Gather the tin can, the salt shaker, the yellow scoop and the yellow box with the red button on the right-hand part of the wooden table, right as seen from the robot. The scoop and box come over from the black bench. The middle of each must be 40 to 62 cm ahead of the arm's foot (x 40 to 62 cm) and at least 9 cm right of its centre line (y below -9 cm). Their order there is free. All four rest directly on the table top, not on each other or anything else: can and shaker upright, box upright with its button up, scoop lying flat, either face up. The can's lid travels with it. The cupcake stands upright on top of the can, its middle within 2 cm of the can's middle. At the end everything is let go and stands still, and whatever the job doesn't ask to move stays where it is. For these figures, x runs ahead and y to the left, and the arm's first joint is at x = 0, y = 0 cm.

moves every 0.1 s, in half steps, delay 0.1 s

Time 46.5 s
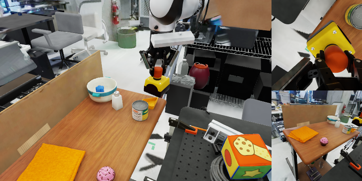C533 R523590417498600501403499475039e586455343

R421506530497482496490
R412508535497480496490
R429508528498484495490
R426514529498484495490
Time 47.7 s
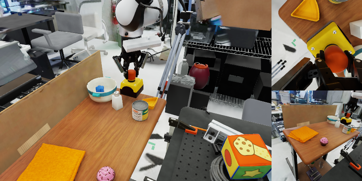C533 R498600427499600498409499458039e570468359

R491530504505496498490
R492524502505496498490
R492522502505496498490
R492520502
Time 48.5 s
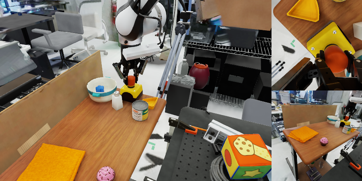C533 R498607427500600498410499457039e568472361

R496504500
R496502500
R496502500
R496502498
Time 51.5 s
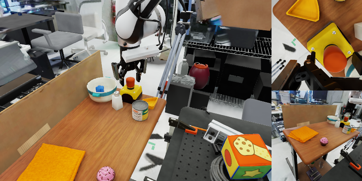C533 R497607427501600500410501456069e567471361

R496396482
R492404455
R491424432
R492448412
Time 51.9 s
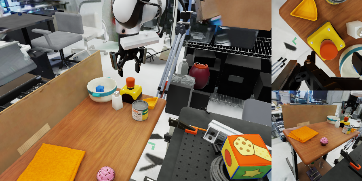C533 R496594425501600500410501456069e571466356

R492474400
R489486397
R489492397
R490494429
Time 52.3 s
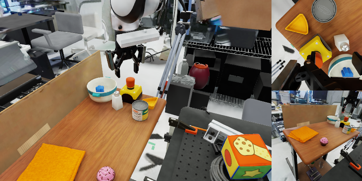C533 R495589411502600499411501455069e574461349

R488498433
R486500432502504505500
R482502418503504506500
R478506409503502506500
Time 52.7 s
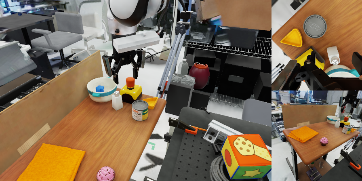C533 R494589399503600498411502455069e576458344

R476506404503502506500
R476506404503502506500
R476508408503502506521
R476510408503502506521
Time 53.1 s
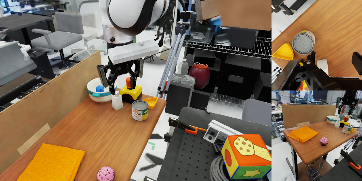C533 R492590384503600499411502455070e577456339

R475512410503502506518
R475514410503502506508
R473516409503502506500
R473516411503502506500
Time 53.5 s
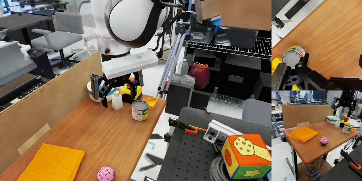C533 R490593369503600498411502455089e577455335

R477510440503502506500
R476512442503502506500
R475514439503502506500
R473518427503502506500
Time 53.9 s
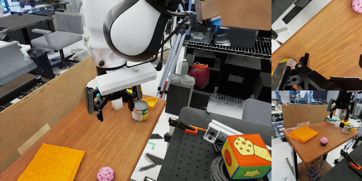C533 R488595357503600498410502456089e576455332

R471524414503502506500
R468528411503500506500
R467532412503500506500
R471528439503500506500
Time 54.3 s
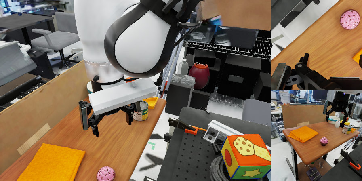C533 R487597344503600499410502456089e575455330

R471532448502502505500
R472532455502502505500
R469532456501502507500
R469532456501500507500
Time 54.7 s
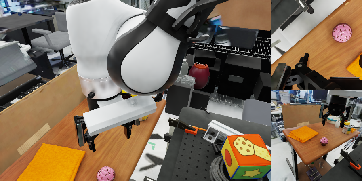C533 R486601336503600500410502456089e572456329

R470528462
R472526472
R473524479
R473524483
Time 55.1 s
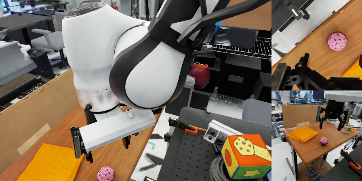C533 R485603330502600500410502456089e570457329

R473524483
R473526483
R473526483
R473522488
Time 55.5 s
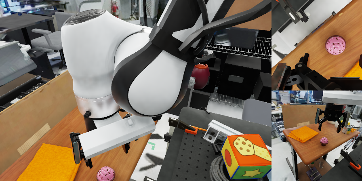C533 R485606328502600500410502456089e568458329

R472516492
R472512497
R473510499
R473508499
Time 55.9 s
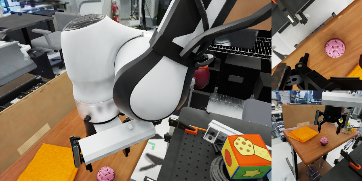C533 R485607327502600500410502456089e567459329

R473508499
R476508499
R482508500
R487506500
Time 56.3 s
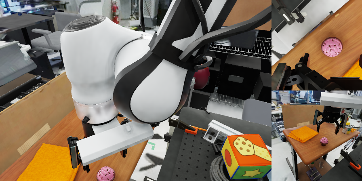C533 R483607327500600500410500456089e566459329

R493502501
hold
hold
R502496501
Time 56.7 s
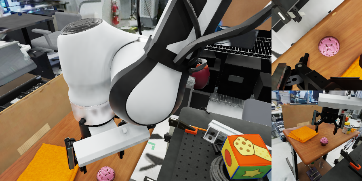C533 R482608327500600500410500456089e565460330

R504498502
R504498502
R504498502
R504498500
R504498500
R504498500
R504498500
R504498500
R504498500
R504498500
R504498500
R504498500
R504516502
R503534504
R503556504
R497574501
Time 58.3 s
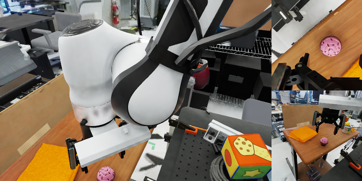C533 R482609328500600501410500456089e564460330

R493578496
R490576493
R488562493
R482550495
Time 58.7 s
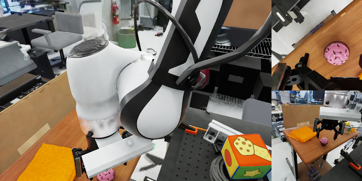C533 R484618328501600501410501456089e559464331

R479534498
R479524498
R479516498499502502493
R480514499499502502493
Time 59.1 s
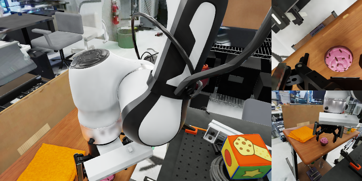C533 R484622328501600501410501456089e556466332

R480512499499502502460
R483514498499502502460
R485512499497502501460
R489510499498500499460
